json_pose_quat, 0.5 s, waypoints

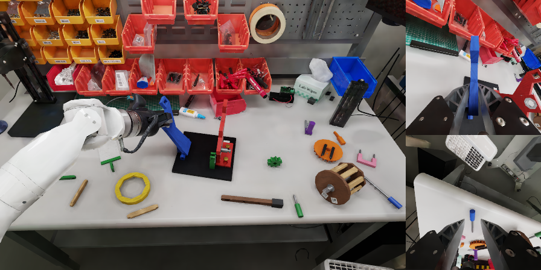R 449 -507 55, 39 25 -89, -55 83 -1, 31. L 618 204 123, 68 -42 -60, -6 -85 53, 12. Camera 85 38 672, 67 7 -74, 10 -99 0
{"right": {"position": [0.449, -0.507, 0.055], "rotation": [0.230, -0.280, 0.930, 0.065], "gripper": 0.031}, "left": {"position": [0.618, 0.204, 0.123], "rotation": [0.267, 0.891, 0.075, 0.360], "gripper": 0.012}}

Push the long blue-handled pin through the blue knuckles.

{"right": {"position": [0.448, -0.507, 0.055], "rotation": [0.233, -0.285, 0.928, 0.066], "gripper": 0.029}, "left": {"position": [0.618, 0.204, 0.117], "rotation": [0.262, 0.894, 0.071, 0.357], "gripper": 0.000}}
